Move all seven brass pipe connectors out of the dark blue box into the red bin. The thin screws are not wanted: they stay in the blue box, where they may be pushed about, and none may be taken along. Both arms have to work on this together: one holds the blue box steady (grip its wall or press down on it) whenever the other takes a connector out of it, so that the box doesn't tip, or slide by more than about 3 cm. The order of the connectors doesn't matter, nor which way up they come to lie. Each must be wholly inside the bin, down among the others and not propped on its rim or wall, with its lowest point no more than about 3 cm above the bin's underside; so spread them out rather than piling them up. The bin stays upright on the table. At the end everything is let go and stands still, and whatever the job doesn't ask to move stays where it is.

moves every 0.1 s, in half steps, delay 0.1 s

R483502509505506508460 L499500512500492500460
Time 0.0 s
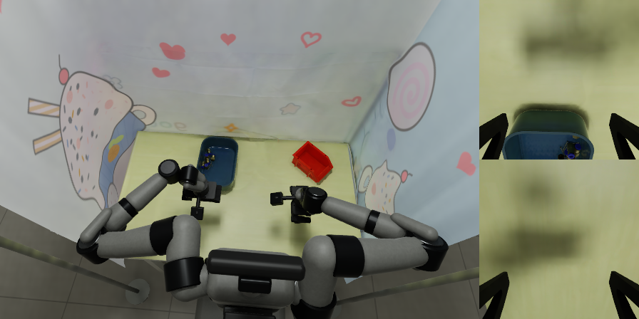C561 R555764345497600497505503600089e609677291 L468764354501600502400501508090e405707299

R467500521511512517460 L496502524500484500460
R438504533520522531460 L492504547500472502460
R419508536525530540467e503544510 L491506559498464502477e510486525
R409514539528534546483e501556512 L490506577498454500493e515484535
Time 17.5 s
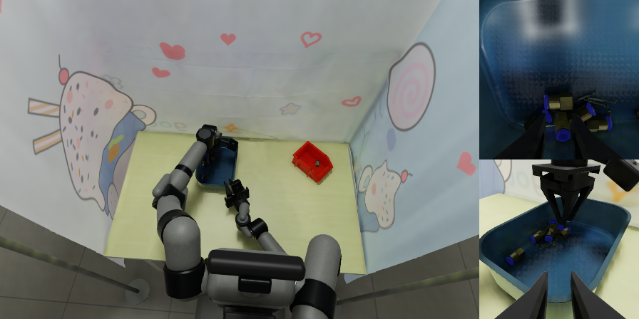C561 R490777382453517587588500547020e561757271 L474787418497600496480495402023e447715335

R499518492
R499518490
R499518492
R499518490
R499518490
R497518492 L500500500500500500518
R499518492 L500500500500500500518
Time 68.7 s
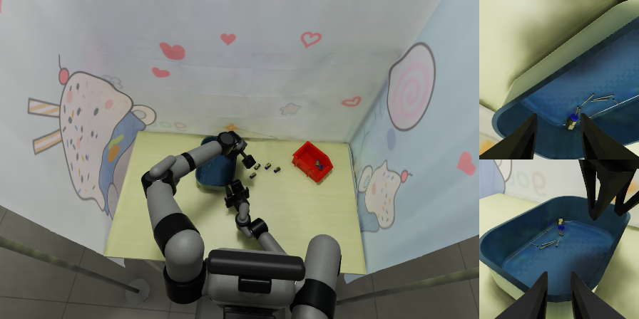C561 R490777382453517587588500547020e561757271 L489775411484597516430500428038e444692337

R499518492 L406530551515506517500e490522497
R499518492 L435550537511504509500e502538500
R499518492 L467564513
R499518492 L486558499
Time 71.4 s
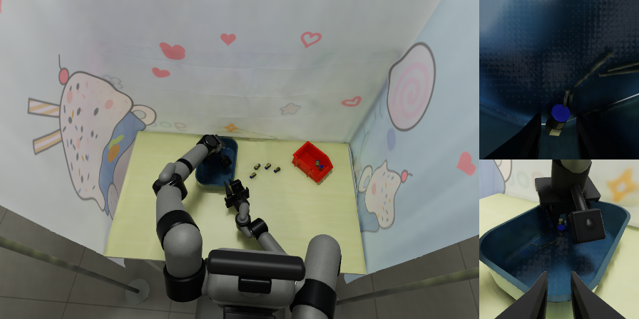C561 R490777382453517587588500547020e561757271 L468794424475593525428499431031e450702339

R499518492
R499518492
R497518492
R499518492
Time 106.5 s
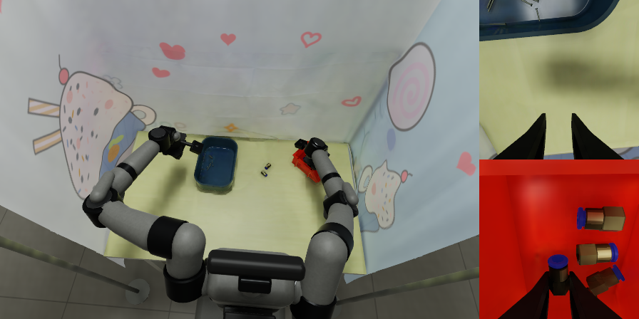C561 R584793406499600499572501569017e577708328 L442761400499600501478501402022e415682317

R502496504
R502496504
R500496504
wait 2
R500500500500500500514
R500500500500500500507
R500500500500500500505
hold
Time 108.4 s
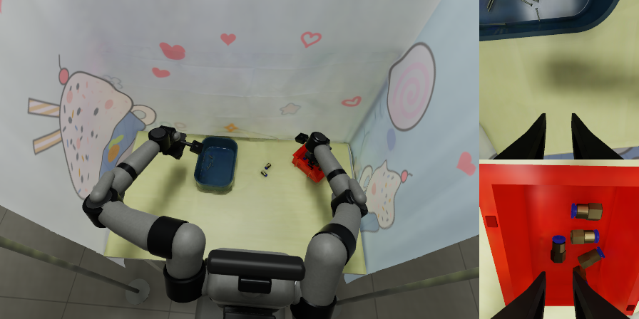C561 R582781407500600501569499572023e582703326 L442761400499600501478501402022e415682317

R452470500498444500500
R441496494498434500500
R435506493496434500500
R433506495496434498500
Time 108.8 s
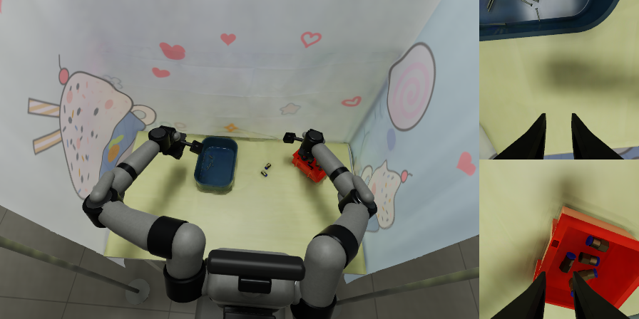C561 R571775408499600501536499593023e585698325 L442761400499600501478501402022e415682317

R430502497498432498500
R424500498498432500500
R420502498498432498500
R424504498498432498500
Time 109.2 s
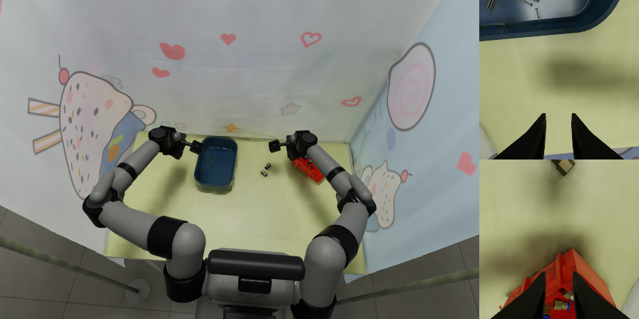C561 R556775409499600501487499599023e583698325 L442761400499600501478501402022e415682317

R426508498496432498500
R438512499496434498500
R442514500498434498500
R454532502500458500500
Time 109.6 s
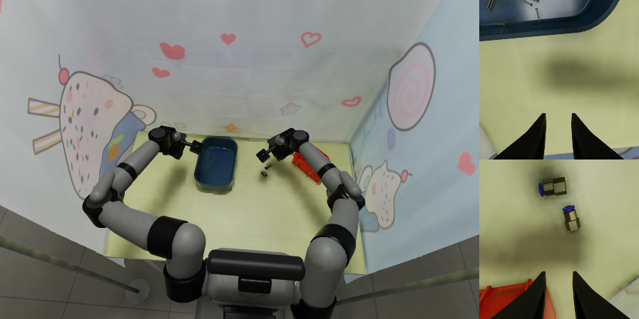C561 R542777409499600499441500580023e576699329 L442761400499600501478501402022e415682317

R460552499500480500500
R474556496498494500500
R485552493
R494538498
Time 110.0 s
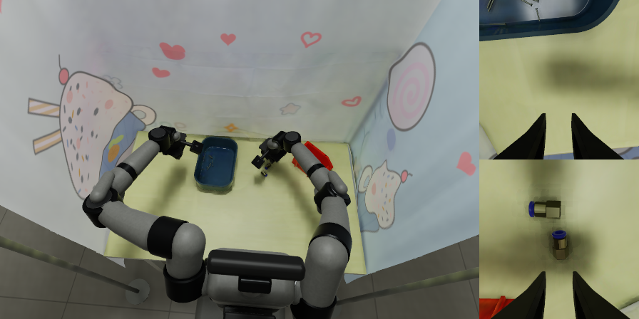C561 R537786410501600499430501571023e569702332 L442761400499600501478501402022e415682317

R496532498
R494520496
R494510494
hold
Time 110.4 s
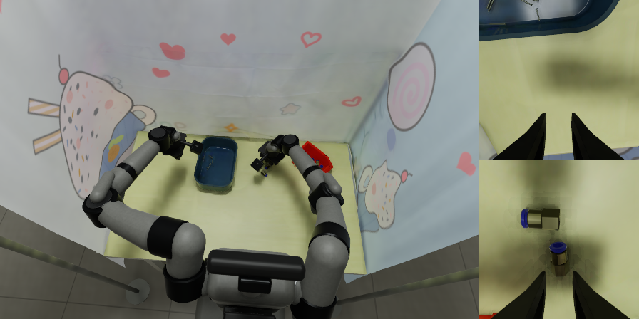C561 R536791410501600499430501571023e565705333 L442761400499600501478501402022e415682317

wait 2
R500504498500496502509
R500508500500492502509
R500508500500490500505
R496510498498488500500
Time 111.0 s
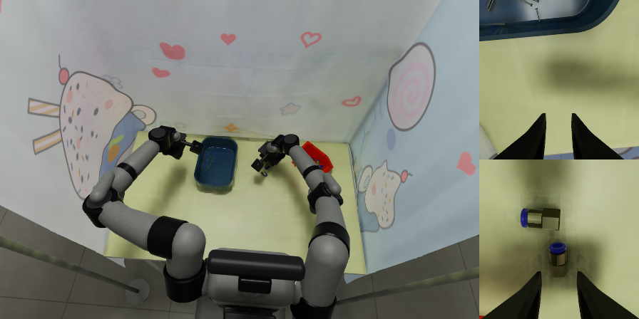C561 R536791410500600499427500568031e565705333 L442761400499600501478501402022e415682317

R492512499500490500500
R494516498
R496522496
R496522496
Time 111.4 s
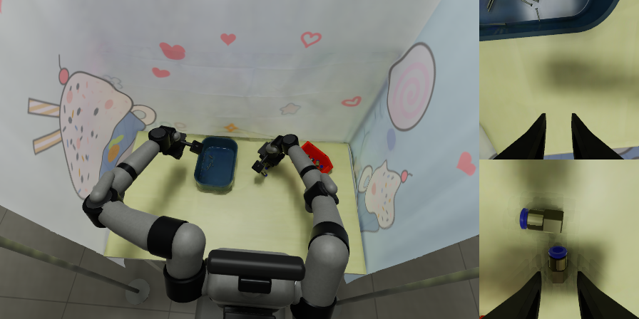C561 R536794410501600500424501565031e562705334 L442761400499600501478501402022e415682317

R496514496
R494506496
R496500498
hold
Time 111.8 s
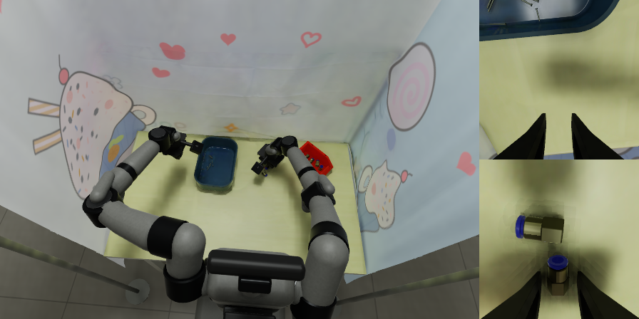C561 R536796410501600500424501565031e560706334 L442761400499600501478501402022e415682317

hold
R500500500498498500469
R500500500498498500469
R498500498500500500484
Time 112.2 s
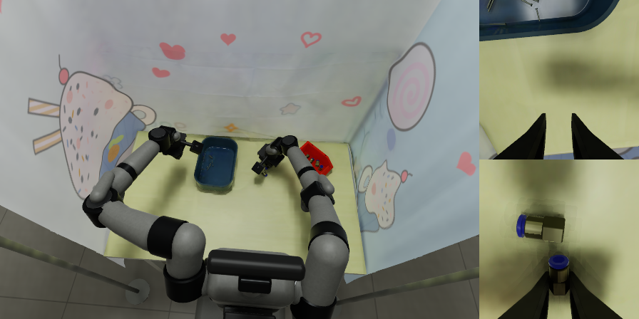C561 R536796410500600499424501565017e560706334 L442761400499600501478501402022e415682317

R498502498500500500484
R504500502500502500484
R506492502
R500482500
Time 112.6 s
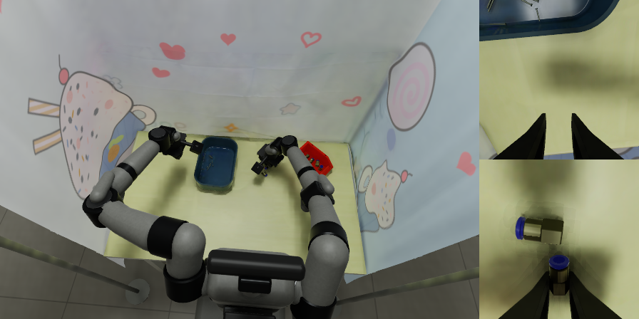C561 R535796409500600499423501564017e560706334 L442761400499600501478501402022e415682317

R504474500
R510468503
R512454505
R510442503
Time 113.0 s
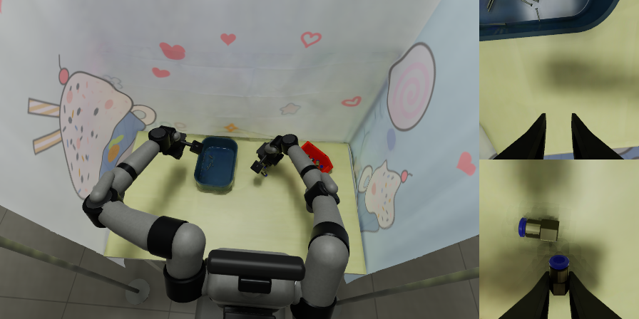C561 R534791409499600499423500564017e564704333 L442761400499600501478501402022e415682317

R520426504502512498490
R535420505502524498490
R563446505500546496490
R577470506498566496490
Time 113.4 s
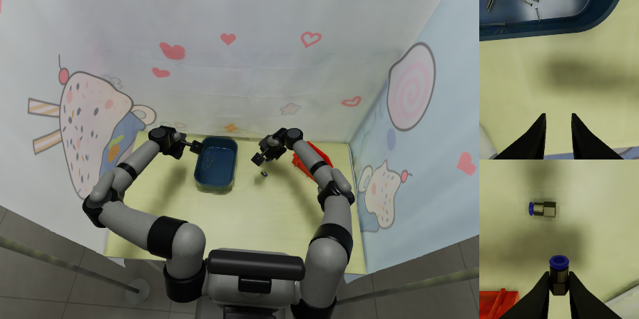C561 R537777410498600500432498573017e572699331 L442761400499600501478501402022e415682317

R580490498498572498490
R578494496498570498490
R568494499498570500490
R558496500500570502490
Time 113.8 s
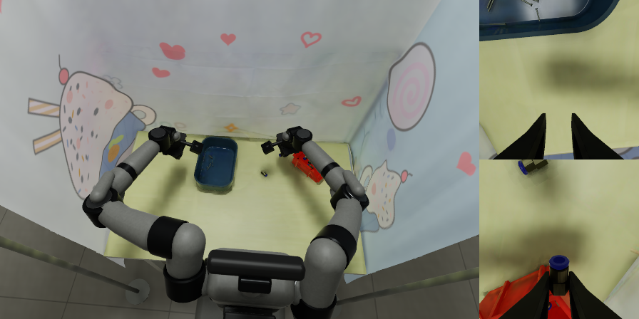C561 R552774412499600501478499597017e579696328 L442761400499600501478501402022e415682317

R554494500500568502490
R558494504502570502490
R563492505502572502490
R560496503500572502490
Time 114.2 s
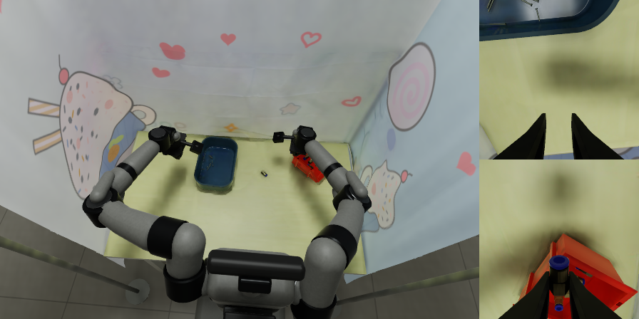C561 R565772413499600503528498596017e580696328 L442761400499600501478501402022e415682317

R544504501500568502490
R528508502500562504490
R516536503500536504490
R516560501500514502490
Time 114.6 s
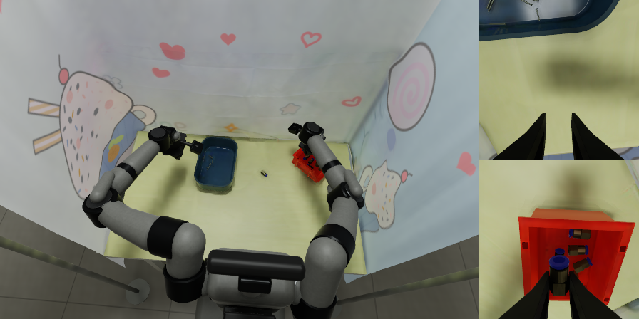C561 R576773414500600504569497572017e576698330 L442761400499600501478501402022e415682317

R506570496
R496560496
R490542503
R488532505
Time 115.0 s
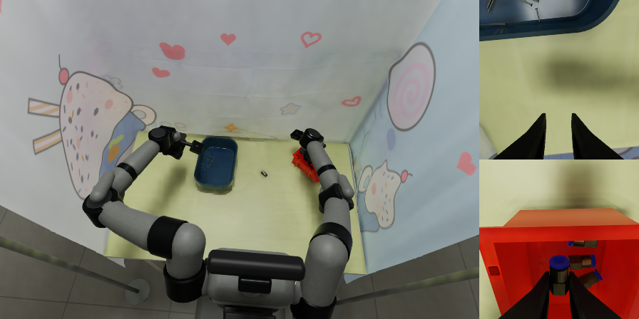C561 R578785413500600503572498569017e572703331 L442761400499600501478501402022e415682317

R494526504
R494524502
R494514500
R492504501
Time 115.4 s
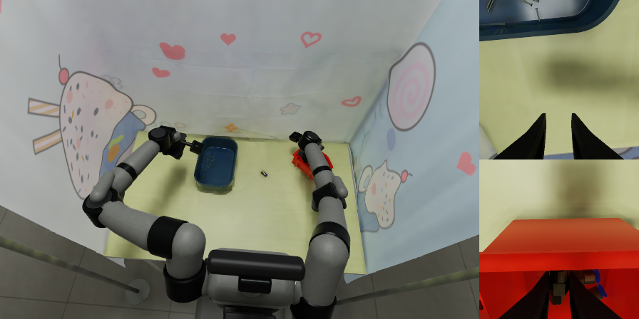C561 R578790413500600503572498569017e568705333 L442761400499600501478501402022e415682317

R494500502
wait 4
R498500502500500500514
R500500502500500500507
R500498502500500500505
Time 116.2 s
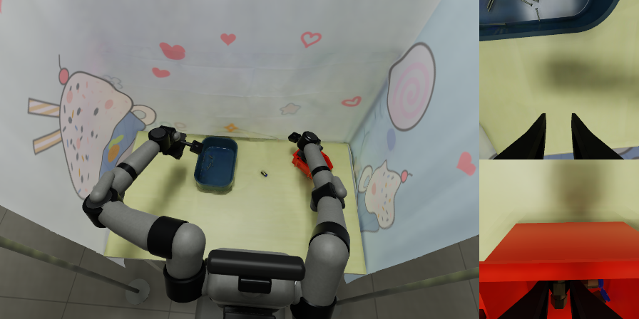C561 R577791413499600503572498570021e567705333 L442761400499600501478501402022e415682317

hold
hold
hold
hold
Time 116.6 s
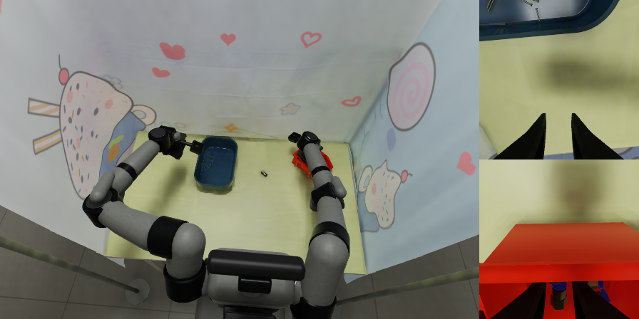C561 R577791413500600503572498570023e567705333 L442761400499600501478501402022e415682317

R498492498
R498482500
R502474500
R508470499
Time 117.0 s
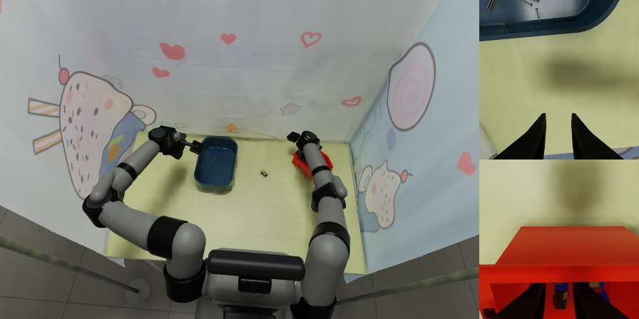C561 R576789414499600504571498570023e568705333 L442761400499600501478501402022e415682317

R508460495
R504448494
R494434494500492500500
R483428491500484500500
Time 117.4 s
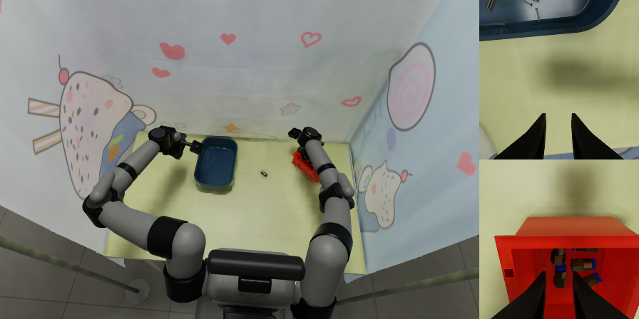C561 R576781414499600504570498571023e573702331 L442761400499600501478501402022e415682317

R465454483500462498500
R458480477500442498500
R446504470496432500500
R443510468496434498500
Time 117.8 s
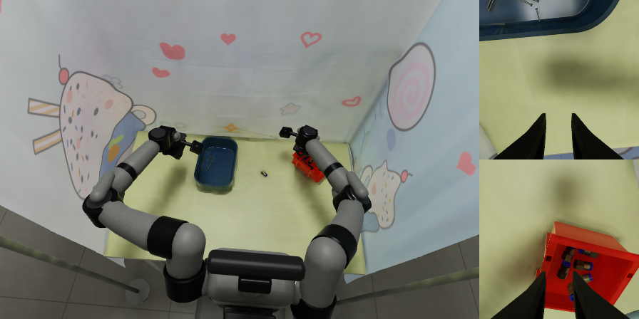C561 R566772411499600505543496590023e581697327 L442761400499600501478501402022e415682317

R440508473498434498500
R438504475500432498500
R440504475500434496500
R440508473500434496500
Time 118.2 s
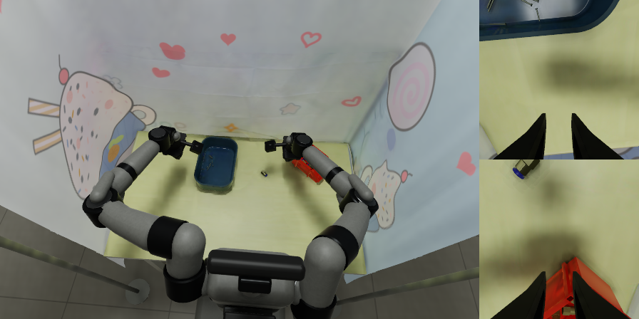C561 R552774406497600503495496600023e585696324 L442761400499600501478501402022e415682317

R438508473500432498500
R436508473500432498500
R444512476500434496500
R444518478500432496500
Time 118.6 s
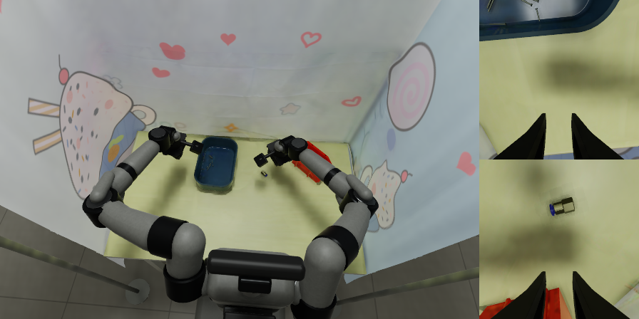C561 R539776402496600503448495585023e584696325 L442761400499600501478501402022e415682317

R459538483498456498500
R465556487498480498500
R477558490498494500500
R485552489
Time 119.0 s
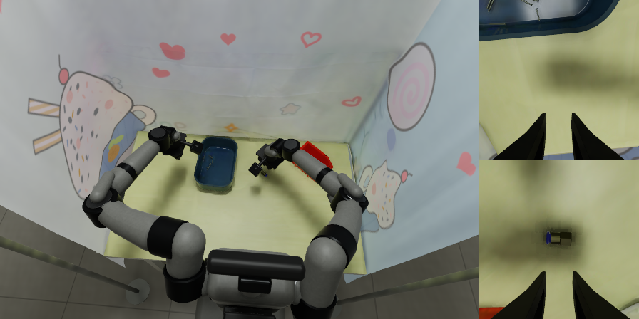C561 R532782400498600502427497569023e579699327 L442761400499600501478501402022e415682317

R496542496
R496538496
R494522496
R494506498
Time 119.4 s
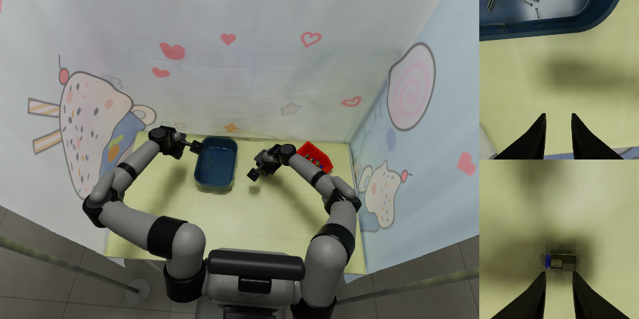C561 R531790399498600501427498568023e576703328 L442761400499600501478501402022e415682317

hold
hold
R498500500502500500520
R498500500502498500520
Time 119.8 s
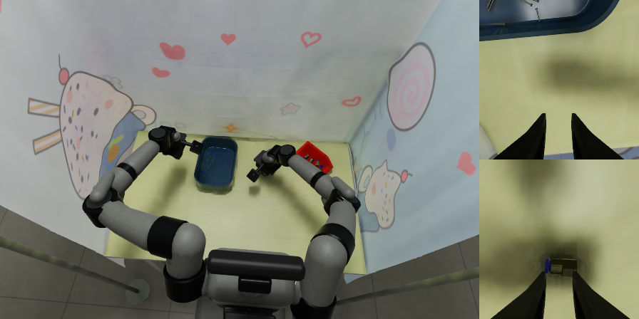C561 R531791398498600501427498568028e576703328 L442761400499600501478501402022e415682317

R500500500500498500511
hold
hold
hold
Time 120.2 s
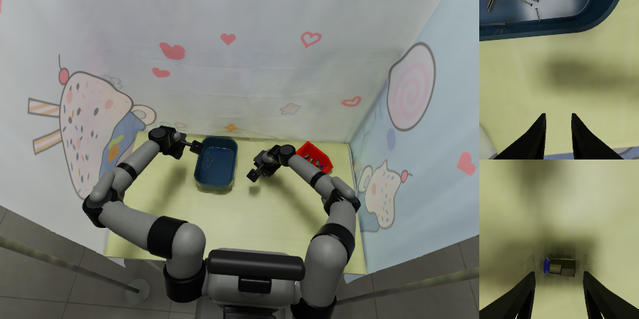C561 R530791399497600501426497568042e576703328 L442761400499600501478501402022e415682317

hold
R498508500
R498514504500498500500
R498516504
R496518502
R496516500
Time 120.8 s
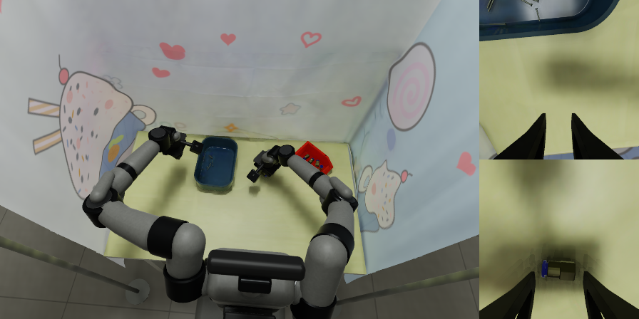C561 R531793399498600501426498567042e575704328 L442761400499600501478501402022e415682317

R496516500
R498510500
R498504500
hold
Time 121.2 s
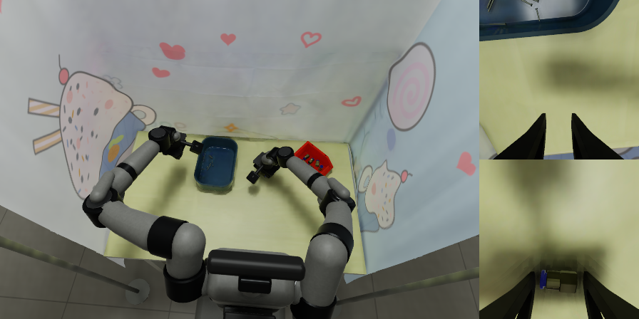C561 R530795399498600501426498567042e573706328 L442761400499600501478501402022e415682317

hold
R498500502500500502460
R500500502500500502460
R500500500500500500472
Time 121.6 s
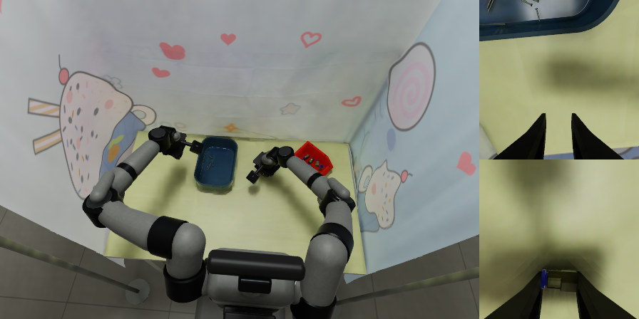C561 R530795399497600501426497567029e573706328 L442761400499600501478501402022e415682317

R500500500500500500472
R500500500500500500472
R502486500
R502472500
R504456498
R510446499
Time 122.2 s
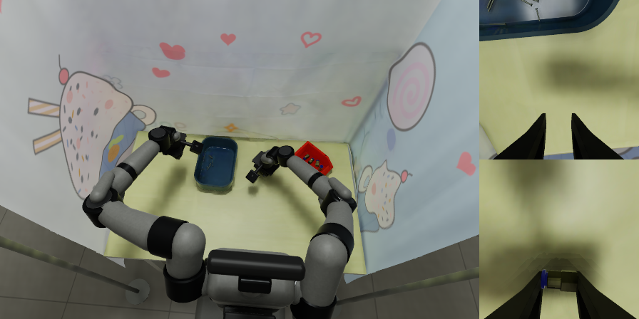C561 R529792399495600502425496566029e575704328 L442761400499600501478501402022e415682317

R526430500500504496490
R538418501498508494490
R583432508498532494490
R615454511498554496490
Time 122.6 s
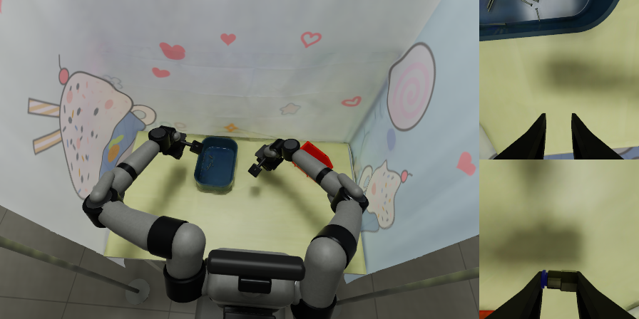C561 R532778399496600501428496570029e581698326 L442761400499600501478501402022e415682317

R637476507496564496490
R639482507496564496490
R631480508496564498490
R629480506496566500490
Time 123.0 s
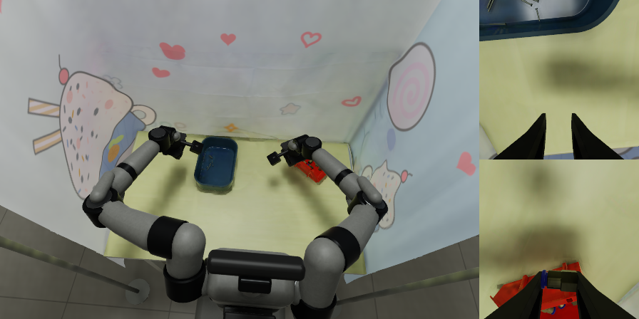C561 R558773402498600501464498593029e590692321 L442761400499600501478501402022e415682317

R633484506496566498490
R635486504496566498490
R598512498496548500490
R564536497496530500490
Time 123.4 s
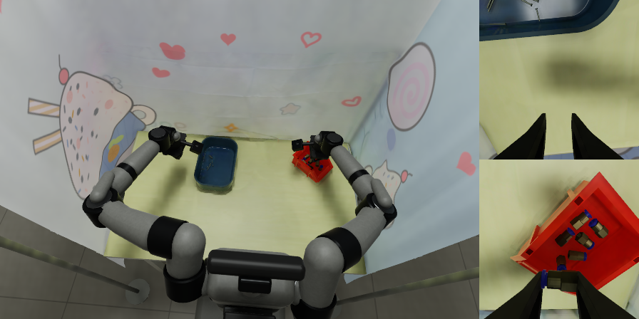C561 R583770405500600501508499600029e593691318 L442761400499600501478501402022e415682317

R526560494496514502490
R498566498
R490554501
R492542501
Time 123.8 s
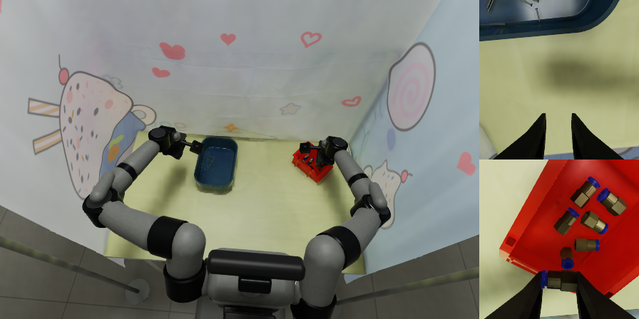C561 R590781404499600499519501598029e592696320 L442761400499600501478501402022e415682317

R496532502
R498530502
R498518502
R496506502
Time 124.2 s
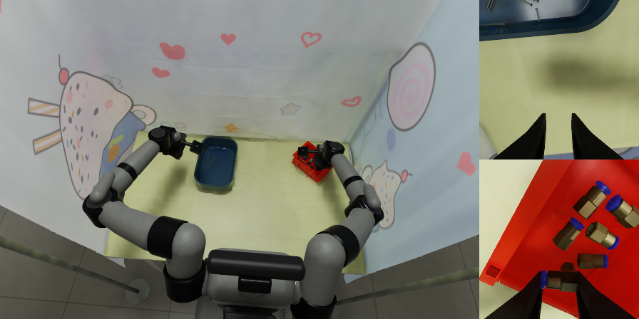C561 R589787404499600499519501598029e589700321 L442761400499600501478501402022e415682317

R498496504
R500496504
R500496502
R500496502
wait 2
R500498502500500500514
R500500500500500500507
R500498500500500500506
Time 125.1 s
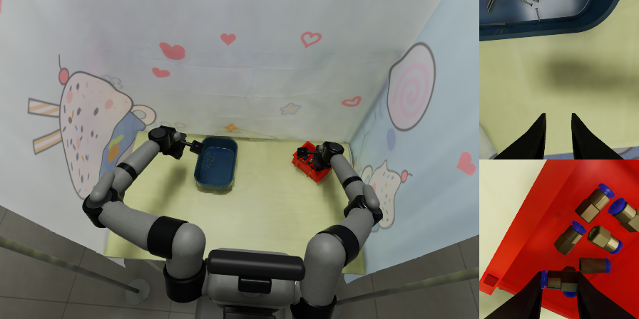C561 R589788404499600499519501598032e589701321 L442761400499600501478501402022e415682317

hold
hold
hold
R500486500
R500472500
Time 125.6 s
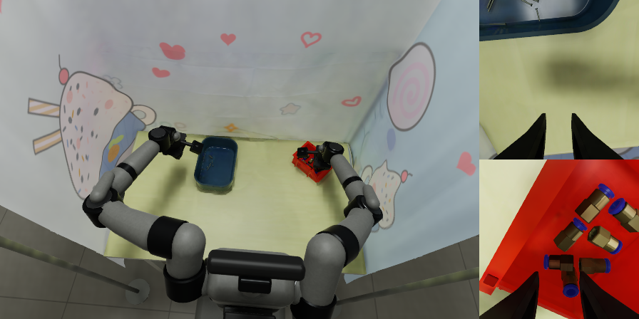C561 R589788404499600499518501598036e589700321 L442761400499600501478501402022e415682317

R500456500
R504454496
R508438493
R507424491
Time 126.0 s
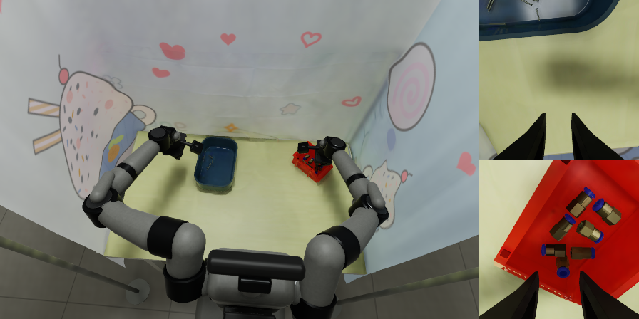C561 R588779405498600501517500598036e591696320 L442761400499600501478501402022e415682317

R508430495
R508450495
R503482490
R501504488
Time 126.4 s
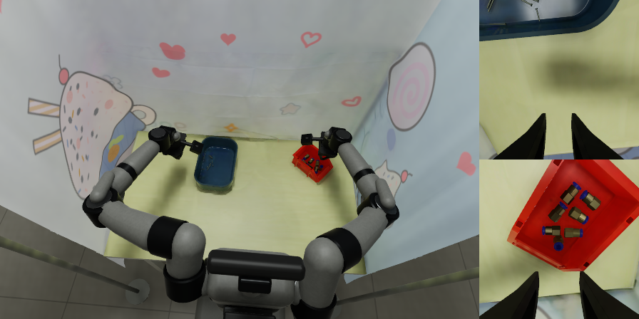C561 R589765406499600502518498598036e594689318 L442761400499600501478501402022e415682317

R501508488
R501508490
R501508490
R501508490
R501506492
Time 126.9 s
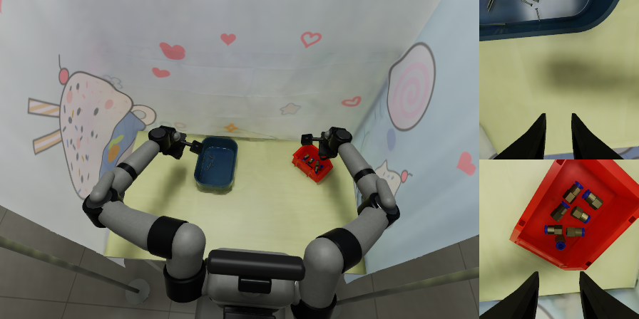C561 R589766406499600501518499598036e594689318 L442761400499600501478501402022e415682317

R502504496
R502504496
hold
hold
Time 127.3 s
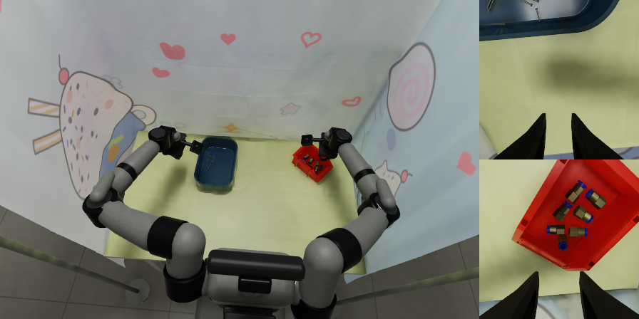C561 R589766405499600500518500598036e594689318 L442761400499600501478501402022e415682317

hold
hold
hold
hold
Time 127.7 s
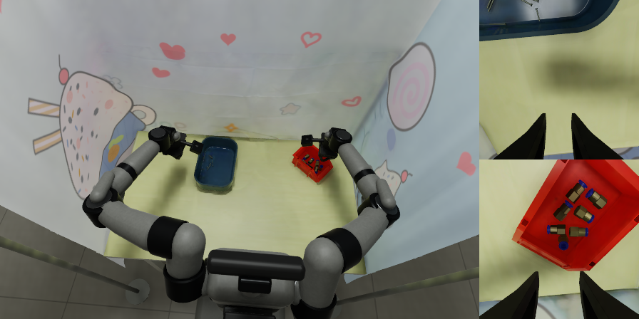C561 R589766405499600500518500598036e594689318 L442761400499600501478501402022e415682317

hold
hold
hold
hold
